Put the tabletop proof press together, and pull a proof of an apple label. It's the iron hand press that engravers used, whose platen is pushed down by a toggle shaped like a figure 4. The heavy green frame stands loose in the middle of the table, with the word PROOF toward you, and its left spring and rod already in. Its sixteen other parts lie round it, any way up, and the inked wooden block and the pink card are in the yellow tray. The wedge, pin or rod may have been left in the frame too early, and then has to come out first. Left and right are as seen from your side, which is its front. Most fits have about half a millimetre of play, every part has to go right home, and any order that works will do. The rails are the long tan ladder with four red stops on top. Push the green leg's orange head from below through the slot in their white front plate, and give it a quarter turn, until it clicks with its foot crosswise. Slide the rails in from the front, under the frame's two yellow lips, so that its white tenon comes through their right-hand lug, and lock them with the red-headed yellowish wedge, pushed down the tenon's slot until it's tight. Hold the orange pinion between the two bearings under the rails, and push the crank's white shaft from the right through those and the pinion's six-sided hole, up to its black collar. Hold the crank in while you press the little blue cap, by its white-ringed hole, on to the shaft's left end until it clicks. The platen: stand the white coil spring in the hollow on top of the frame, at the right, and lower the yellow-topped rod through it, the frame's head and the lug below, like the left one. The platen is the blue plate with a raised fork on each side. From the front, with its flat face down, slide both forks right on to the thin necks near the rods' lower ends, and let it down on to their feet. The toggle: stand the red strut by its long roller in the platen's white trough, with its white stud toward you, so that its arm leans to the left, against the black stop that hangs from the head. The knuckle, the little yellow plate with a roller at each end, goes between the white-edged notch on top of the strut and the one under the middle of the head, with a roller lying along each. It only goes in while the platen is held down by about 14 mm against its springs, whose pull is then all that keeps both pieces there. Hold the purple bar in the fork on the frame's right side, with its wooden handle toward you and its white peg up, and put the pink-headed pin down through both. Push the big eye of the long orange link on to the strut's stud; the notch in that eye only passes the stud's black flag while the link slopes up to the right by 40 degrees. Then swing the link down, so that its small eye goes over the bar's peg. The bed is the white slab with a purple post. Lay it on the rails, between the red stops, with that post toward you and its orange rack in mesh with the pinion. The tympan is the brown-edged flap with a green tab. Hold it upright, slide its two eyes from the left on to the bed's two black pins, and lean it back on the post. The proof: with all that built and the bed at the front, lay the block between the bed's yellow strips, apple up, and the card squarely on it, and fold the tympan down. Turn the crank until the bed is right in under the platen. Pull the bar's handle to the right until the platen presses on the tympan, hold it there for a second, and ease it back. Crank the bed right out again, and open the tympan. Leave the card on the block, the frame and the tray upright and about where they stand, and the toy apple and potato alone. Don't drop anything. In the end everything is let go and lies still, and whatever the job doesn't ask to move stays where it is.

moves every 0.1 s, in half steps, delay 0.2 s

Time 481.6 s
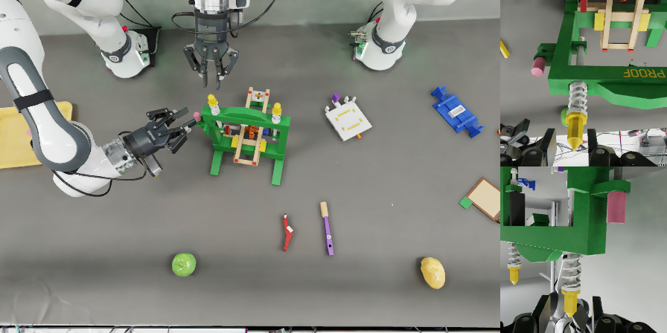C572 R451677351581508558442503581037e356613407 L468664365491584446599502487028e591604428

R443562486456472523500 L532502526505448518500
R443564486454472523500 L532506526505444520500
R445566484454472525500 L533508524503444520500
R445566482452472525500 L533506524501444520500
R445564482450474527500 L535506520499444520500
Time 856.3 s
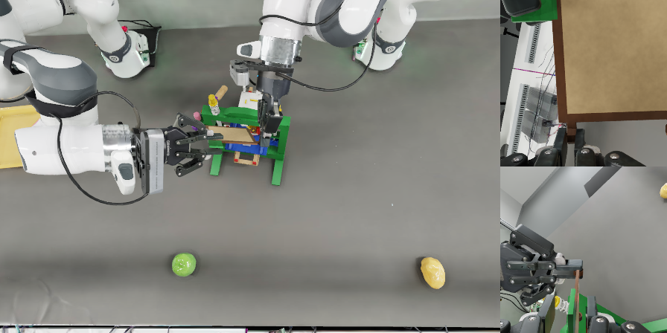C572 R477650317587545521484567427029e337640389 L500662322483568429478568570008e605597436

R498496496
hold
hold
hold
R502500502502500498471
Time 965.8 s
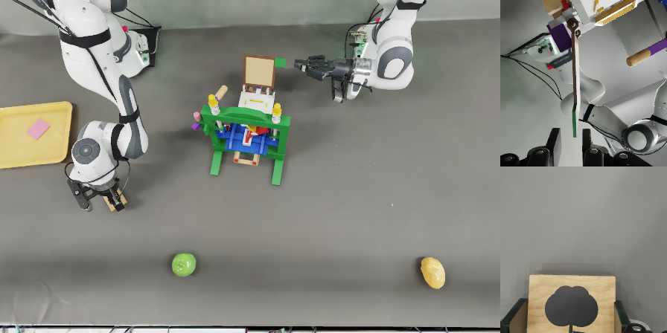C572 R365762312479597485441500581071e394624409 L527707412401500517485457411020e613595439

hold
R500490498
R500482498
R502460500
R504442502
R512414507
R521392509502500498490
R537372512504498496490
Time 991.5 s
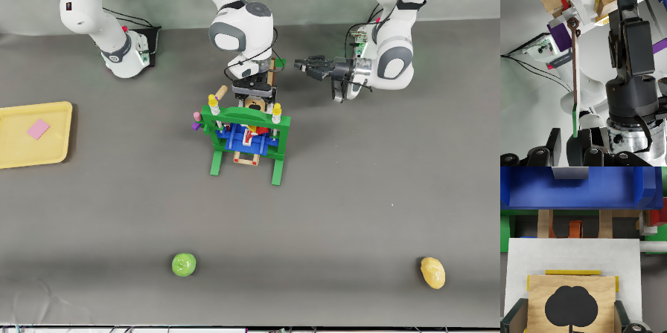C572 R493737388495596471402501519071e407612453 L527707412401500517485457411020e613595440

R500492502
R500492502
R500492502
R500492502
R500492502
R500492502
R500494504
R500496504
R498498504
R494504504
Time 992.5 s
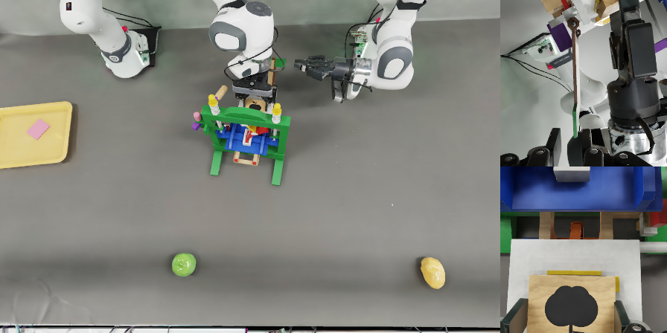C572 R494736388496596471402501519071e407611453 L527707412401500517485457411020e613595440

R492508503
R492508503
R492508503
R494508504
R494506502
R496504502
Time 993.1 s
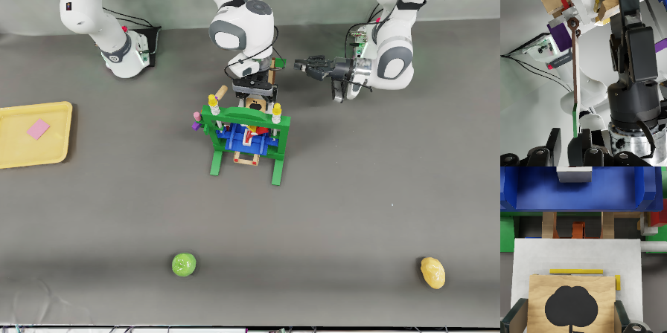C572 R494736388496596471402501519071e407611453 L527707412401500517485457411020e613595440

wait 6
R502500498
hold
R502502498
hold
R502504498
R502504498
R502504498
R502504498
R502504498
R502504498
R500504498
R500504498
R500504498
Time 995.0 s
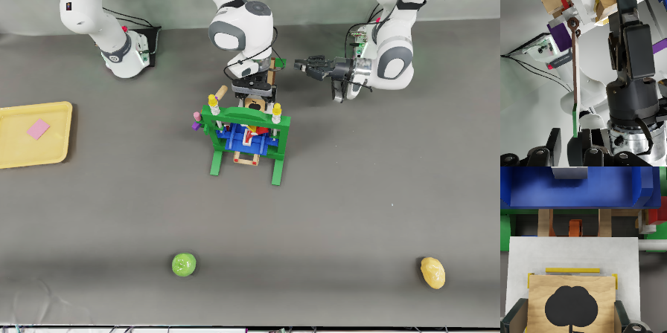C572 R493736389496596471402501519071e407611453 L527707412401500517485457411020e613595440

R500504498
R500504498
R500504498
R500504498
R500504498
R500504498
R500504498
R500504496
R500504496
R500504494
hold
R500494498
R500492498
R500492498
R500492498
R500492498
R500492498
R500492498
R500492498
R500492498
R500492498
R500492498
R500492498
R502492500
R502494502
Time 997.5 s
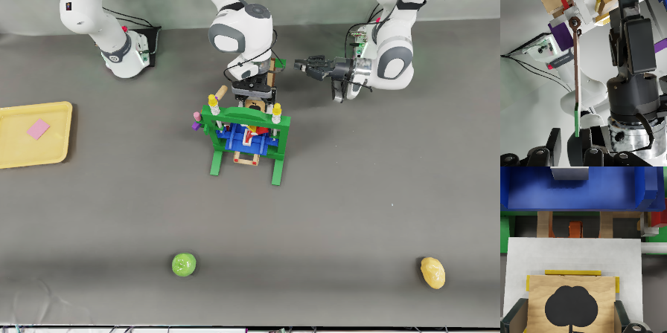C572 R493738388496596471402501519071e407612453 L527707412401500517485457411020e613595440

R502494502
R502496502
R502496502
R502496502
R502498502
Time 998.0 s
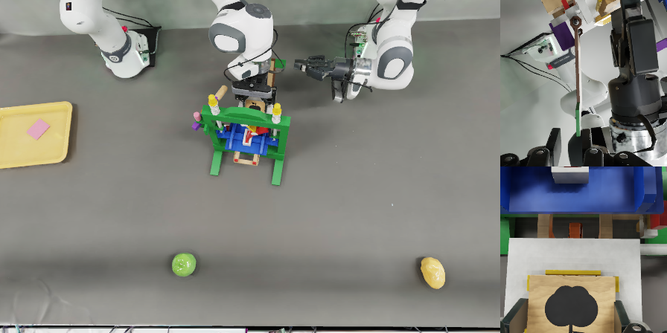C572 R493737387495596471402501519071e407612453 L527707412401500517485457411020e613595440

R502498504
R502498504
R502498502
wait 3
R498504504
R496504504
R496504504
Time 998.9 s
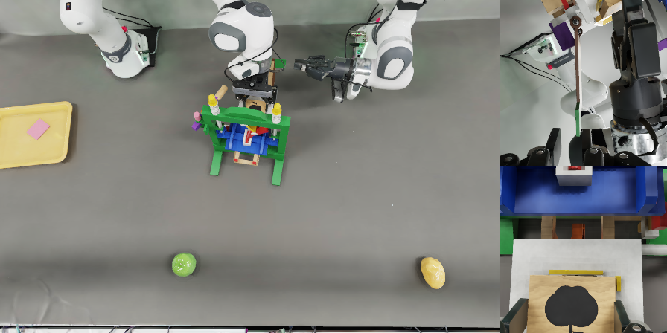C572 R494736387496596471402501519071e407611453 L527707412401500517485457411020e613595440

R496504504
R496506504
R496506502
R496506502
R496506502
R498506500
R498506500
R498506500
R498508500
R498508500
R498508500
R498508500
R498508500
R500508500
R502504500
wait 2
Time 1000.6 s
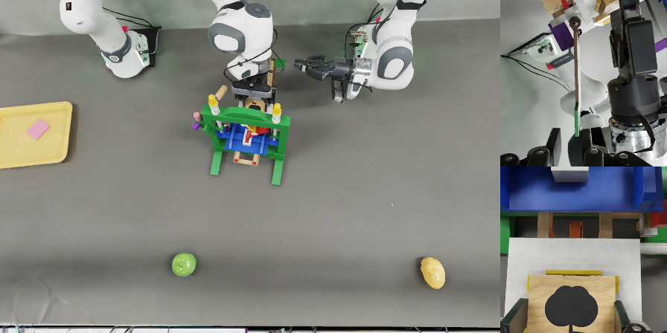C572 R493737388496596471402501519071e407611453 L527707412401500517485457411020e613595440

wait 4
R502498504
R504498506
R504498506
R503498508
R503498510
R503498510
R503498510
R503498510
R503498510
R503498510
R503498510
R503498510
R503498510
R503498510
R503498510500500500514
R503498510500500500509
R503498510500500500509
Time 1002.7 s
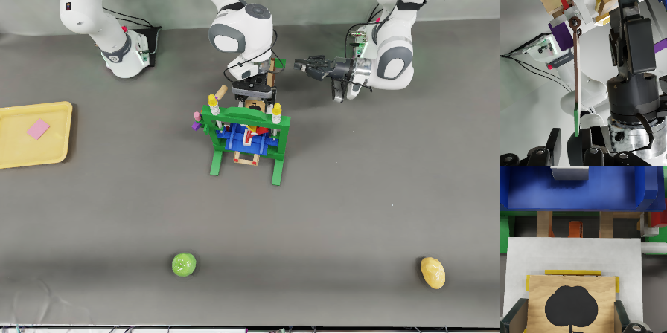C572 R493738388496596471402501518071e407612453 L527707412401500517485457411020e613595440

R505496508
R506492502
R504492500
R504492498
R504492498
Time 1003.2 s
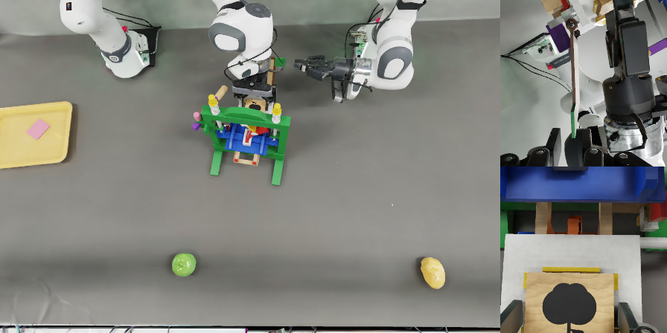C572 R493738389495596472402501518080e407612453 L527707412401500517485457411020e613595440

R504492498
R504492498
R504492498
R502494496
R500494496
R498496498
